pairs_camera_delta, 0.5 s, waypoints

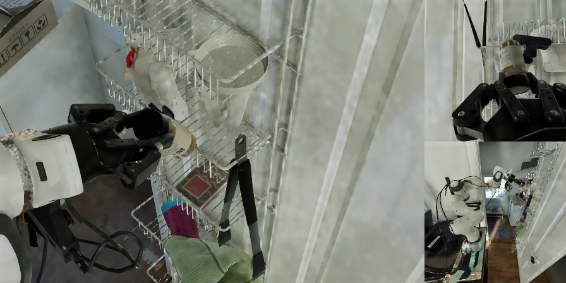R -76 -16 817, 70 -25 67, -64 -62 44, 46. Camera 1227, 0 -57 -82

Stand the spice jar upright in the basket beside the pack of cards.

position x=-37 y=+26 z=+32 rotation rx=+2.1 ry=+0.7 rz=-3.1 grip=-40
